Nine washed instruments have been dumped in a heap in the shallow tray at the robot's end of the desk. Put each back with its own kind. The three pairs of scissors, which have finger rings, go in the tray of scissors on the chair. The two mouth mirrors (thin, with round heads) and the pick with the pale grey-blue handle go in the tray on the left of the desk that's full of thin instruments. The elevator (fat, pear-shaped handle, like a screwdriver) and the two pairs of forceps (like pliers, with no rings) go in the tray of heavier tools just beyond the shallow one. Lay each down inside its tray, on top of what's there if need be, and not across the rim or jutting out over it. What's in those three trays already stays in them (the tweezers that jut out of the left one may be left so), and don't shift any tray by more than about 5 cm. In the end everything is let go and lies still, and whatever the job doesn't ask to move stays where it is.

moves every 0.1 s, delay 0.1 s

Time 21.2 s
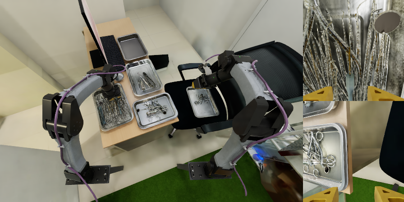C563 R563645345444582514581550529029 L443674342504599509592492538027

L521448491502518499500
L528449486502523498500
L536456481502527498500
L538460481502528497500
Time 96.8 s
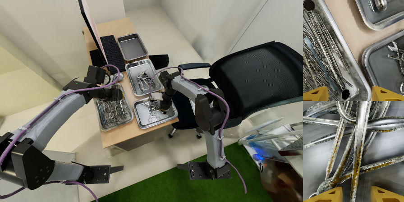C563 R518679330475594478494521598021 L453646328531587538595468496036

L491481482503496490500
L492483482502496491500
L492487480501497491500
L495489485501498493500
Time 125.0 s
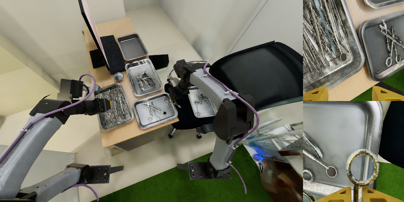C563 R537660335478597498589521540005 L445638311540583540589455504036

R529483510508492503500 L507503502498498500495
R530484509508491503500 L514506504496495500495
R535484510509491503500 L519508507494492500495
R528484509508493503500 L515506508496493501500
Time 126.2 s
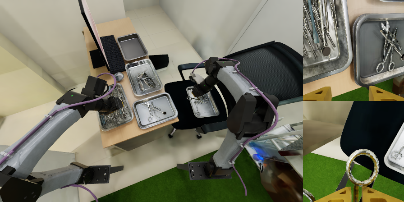C563 R570662343478597503583517552005 L459645313534589530585458531030

R528504516506492501500 L512502513497486502500
R528505518507491501500 L513502513497485502500
R533508520508490501500 L518504513495484503500
R526504517508492501500 L512505508495487503500
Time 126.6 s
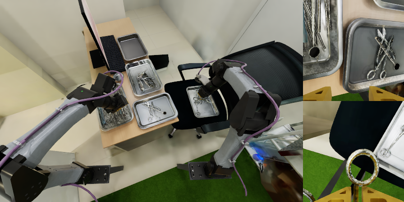C563 R582667345478597503580516557005 L465646317530591529580460544030

R526507517508492501500 L510507506494487503500
R525510518508491500500 L509507504493485504500
R529516520508490500500 L513509505492484505500
R523512518507492500500 L510508502494488505500
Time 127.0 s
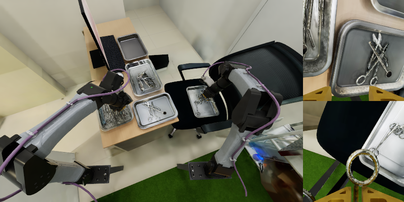C563 R590672347478597504578515561005 L470647319527592527575462554030

R524514517508493500500 L508509502493487505500
R523516518508492500500 L508509502493485505500
R526522520508491499500 L513510504492484506500
R521518517507493500500 L509510501493487506500
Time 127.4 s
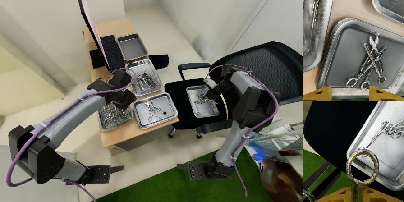C563 R597679349478597505575513565005 L475649321524594525568466565030

R519520516507493499500 L508510500493487506500
R517521517508493499500 L507510500493485506500
R519529518508492499500 L512511502492484507500
R516524515507494499500 L508511499493487507500
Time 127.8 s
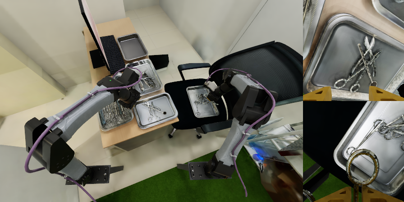C563 R603689351478597506571511569005 L480650323520595522560470574030

R514526514507494499500 L507512498493487507500
R513526516508494499500 L507512498493486508500
R512534515507493499500 L512513501493485508500
R510528511505494499500 L508512498494488508500
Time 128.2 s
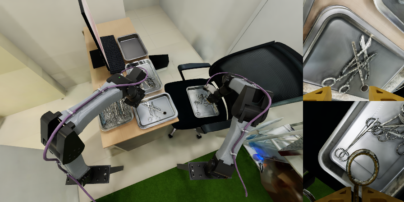C563 R607701353479597508568508573005 L486652326516597519550476583030

R508529510505495499500 L505513496493488508500
R508529513507495499500 L505513496493488509500
R508536513507494499500 L509513499493487509500
R507530509505495499500 L505514496494490509500
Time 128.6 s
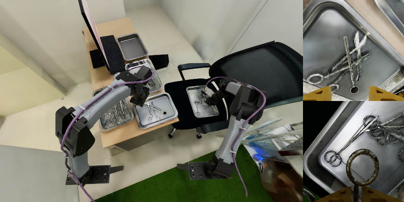C563 R608710354479597509565507575005 L491654327514598516542479588030

R505531509505496499500 L503514494494491509500
R505528512506496499500 L502513494494491509500
R504530513506496499500 L504512497495492509500
R503525511505496499500 L502513494495494509500
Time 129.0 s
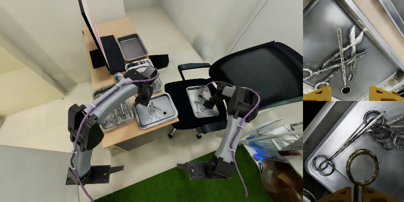C563 R609722353479597509563506577005 L495656329511598514535483592030

R504519512505497499500 L496512491495496509500
R505513515506497499500 L492510491496497508500
R505511516506497499500 L491508492497498508500
R504511514505498499500 L492508493498499507500
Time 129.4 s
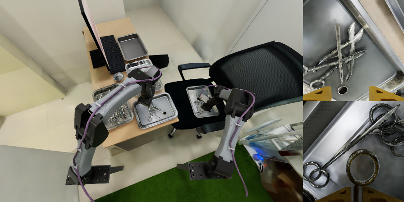C563 R609731353480597509562505579005 L497657329510599512531485594030

R503509511504498499500 L492508493498499507500
R503504511504498499500 L492508493498499507500
R503503512504498499500 L493507493498500507500
R503503512504498499500 L495507494498500505500
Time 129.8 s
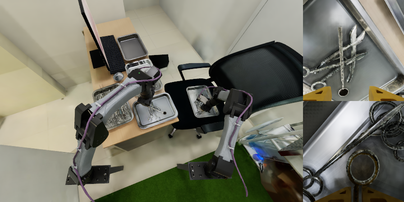C563 R609734353480597510561505579005 L496657328507599512531486594030

R503506511504498500500 L497506496498500503500
R502507509503498500500 L498503499
R501505509503498500500
R502501510503499500517
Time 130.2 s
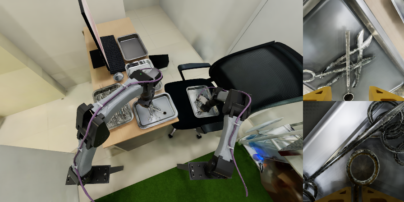C563 R609737353480597510561505579005 L495659327503599510531489594030

R502497511504499500517
R503496511504499500511
R502497510503499500500
R501497509503499500500
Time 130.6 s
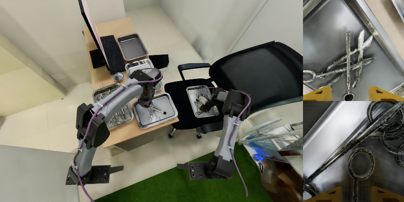C563 R609737354480597511561504579021 L495659327503599510531489594030

R501498508503499500500
R500499504
R499500502
R499500502
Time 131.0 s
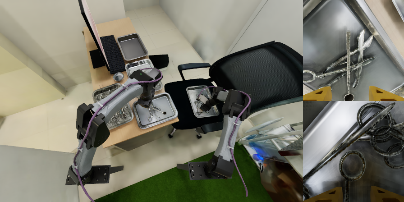C563 R610736356481597513561502579021 L495659327503599510531489594030

hold
hold
hold
hold
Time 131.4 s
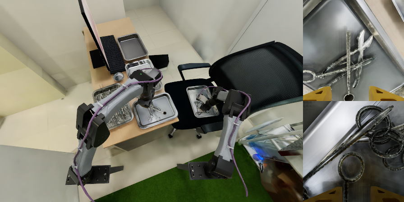C563 R609736356480597513561502580021 L495659327503599510531489594030

R500491499 L500511500
R500482499 L500523501
R501467499499501501500 L501530501
R501453498 L504529505
R501446498499502502500 L507522509504501497500
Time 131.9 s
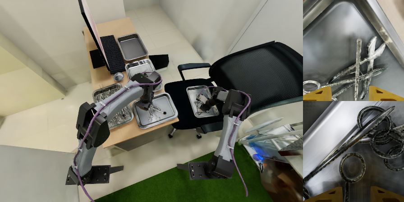C563 R609736356480597513560502580021 L494665325500600507531493595030

R502436499500504503500 L508519509504501497500
R502435498499505504500 L507517508503501497500
R500436492497506506500 L506517508503501498500
R499451490496506505500 L505513506503501498500
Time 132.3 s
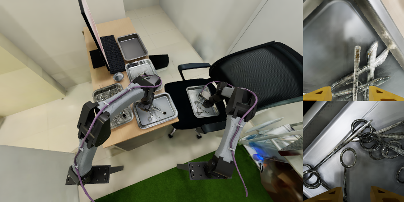C563 R610722358478596515561501579021 L494670326501600508531492595030

R497451489495507506500 L505512505502501498500
R495447489495508507500 L504511505502501498500
R494438489495509508500 L504512506502501498500
R497444494498508505500 L504510504
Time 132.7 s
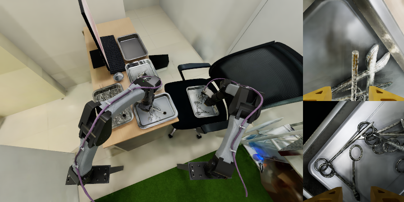C563 R609713356473596513564508577021 L495673327502600509531491595030

R497440496498508505500 L504510504
R494439495498509506500 L504509503
R492435493497510508500 L503510503
R494443494498509506500 L503509503
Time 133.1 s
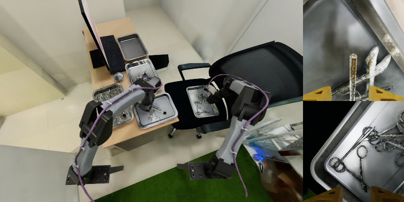C563 R607701355469594512567512573021 L495675327502600509531491595030

R492441495498509506500 L503507503
R489440492497509507500 L503506503
R485436490496510508500 L503504503
R488444492497508506500 L503504503
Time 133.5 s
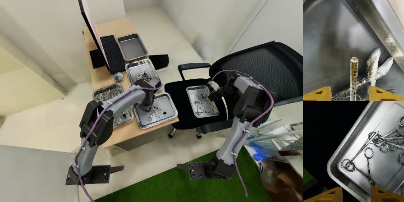C563 R605691355465593513571518568021 L495676327502600509531491595030

R484442492497508506500 L503503502
R480442490496509507500 L502502502
R475438487495510508500 L501501501
R478446489497507506500
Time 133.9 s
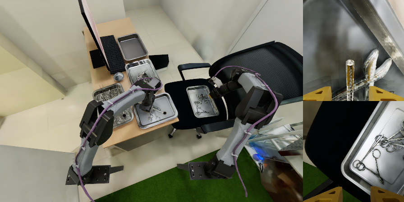C563 R603680354460591513575524562021 L496677328503599510532490594030

R474445490497507507500
R470446488497507507500
R465443486496508508500
R471450487497507506500
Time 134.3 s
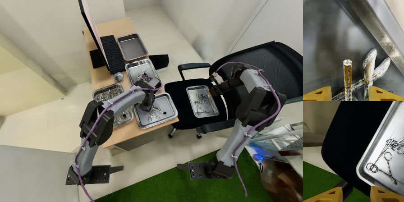C563 R597670353456589513576529557021 L496677328503599510532489594030

R468452486497507506500
R466455484496508507500
R460455481494508508500
R467462481495507507500
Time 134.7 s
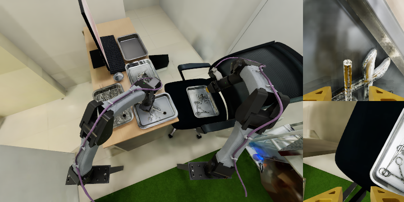C563 R589660352453587515578533553021 L496677328503599510532489594030

R465465480494507506500
R465470479494507506500
R463471479494506506500
R465471480495506506500
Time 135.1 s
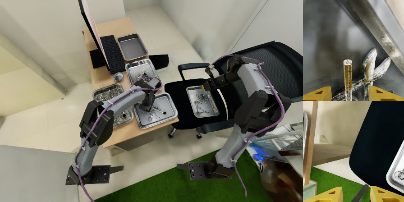C563 R579654350449585514578539549021 L496677328503599510532489594030

R477475484497505504500
R482477485497505503500
R484480486498504503500
R482480485498503503500
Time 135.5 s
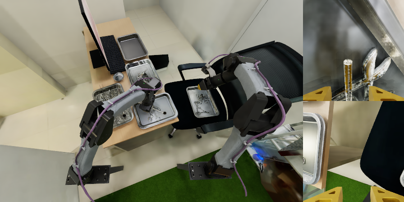C563 R573651348447584513578543545021 L496677328503599510532489594030

R482480486499503502500
R484479488500503502500
R486480488500503502500
R486481489500503502500
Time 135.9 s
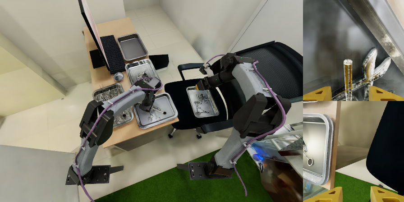C563 R569649347446583512578545543021 L496677328503599510532489594030

R487482490
R488482491
R491483492
R494484492
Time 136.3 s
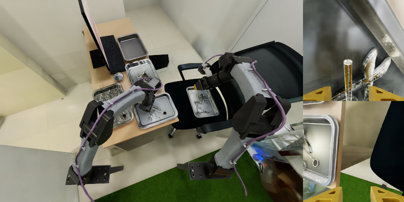C563 R566648346445583511578546542021 L496677328503599510532489594030

R495484492
R495484492
R495484492
R496485494
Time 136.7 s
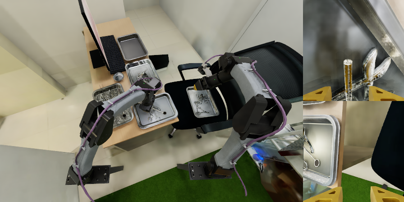C563 R566647345445583512579546541021 L496677328503599510532489594030

R497490496
R499498498
R500503499
R500503499
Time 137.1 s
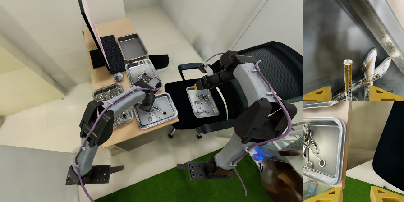C563 R565644344445582514578546542021 L496677328503599510532489594030

R500502500
R500502500
R500502500
R500502500
R500502500
R500502500
R500502500
R500502500
R501502500
R501502501
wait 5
L500500500500500500495
L500500500500500500495
L500500500500500500494
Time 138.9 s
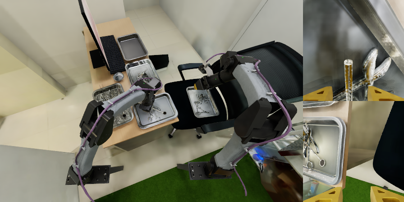C563 R565644344445582514578546542021 L496677328503599510532489594027

L500500500500500500494
L500500500500500500494
L500500500500500500494
L500500500500500500494
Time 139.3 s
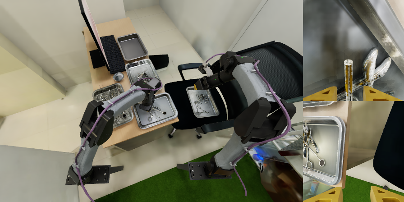C563 R565644344444582513578546541021 L496677328503599510532489594017

L500500500500500500494
L500500500500500500494
L500500500500500500495
L500500500500500500495
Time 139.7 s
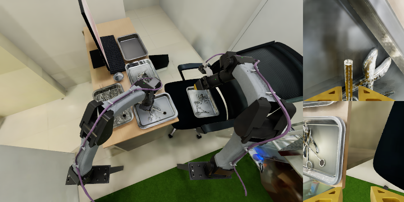C563 R565644344444582513578546541021 L496677328503599510532489594007

L500500500500500500495
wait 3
L500494500500500500507
L500489500
L500479500
L501469500
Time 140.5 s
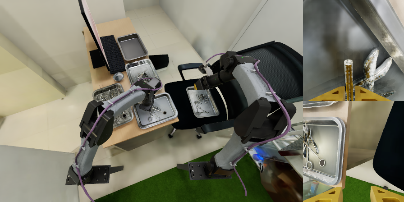C563 R565644344445582514578546542021 L495676327502600509533491594005

L504456501
L506447501503500498500
L506442498
L505439495
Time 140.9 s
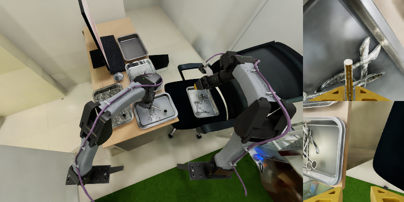C563 R565644344445582514578546542021 L496667328502600509532491594005

L504444494
L503453491
L501473490
L500490491498499502500
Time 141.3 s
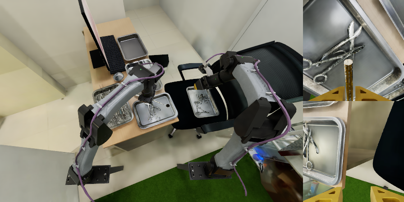C563 R565644344445582514578546542021 L497649328505599513532486594005

L500500493498499503500
L503501497
L505501499
L506500501
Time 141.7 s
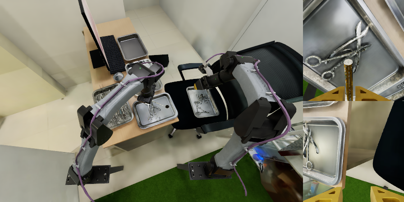C563 R565644344445582514578546542021 L497649326503600509532490594005

L504499501
L502498502
L500499502
L499500502
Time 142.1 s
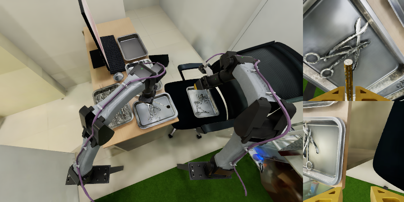C563 R565644344445582514578546542021 L498649326504599510532489594005

L499501502
L499501502
hold
hold
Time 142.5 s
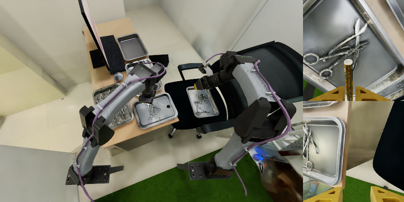C563 R565644344445582514578546542021 L498649326503599510532489594005

hold
hold
R490503494500500499500 L488502504499504499500
R481507490499500498500 L476505507498507499500
R470511483499500496500 L465507510498513498500
